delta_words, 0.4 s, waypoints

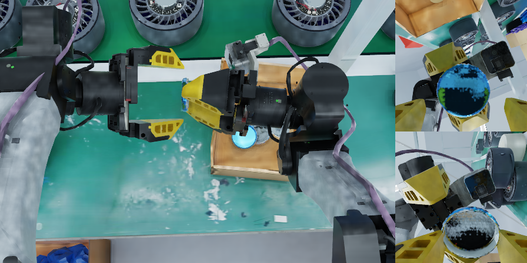R -10 598 234, -99 0 11, 0 100 0, 45. L -32 582 236, 90 40 15, 2 -39 92, 70. Camera 816, 0 96 30, 100 0 0

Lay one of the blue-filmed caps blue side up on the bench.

R right 3 up 10 tipaway 4 cw 1 close 13 L right 5 down 6 away 2 tipaway 0 close 1
